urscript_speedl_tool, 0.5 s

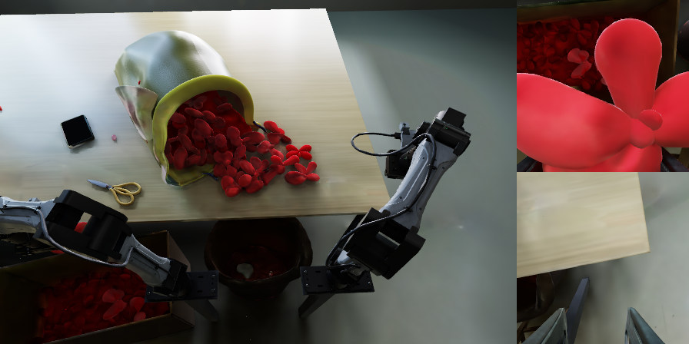R 376 646 425, 4 94 33, 99 0 -13, 38. L -553 771 267, -3 99 14, 98 1 17, 54. Camera 898, 0 83 55, 100 0 0

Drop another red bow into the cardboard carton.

speedl(in_tool([0.000, 0.000, 0.000, 0.00, 0.00, 0.00]), a=5) # right
rq_move(157) # right
speedl(in_tool([-0.022, -0.034, 0.000, 0.00, -0.02, -0.01]), a=5) # left
rq_move(57) # left
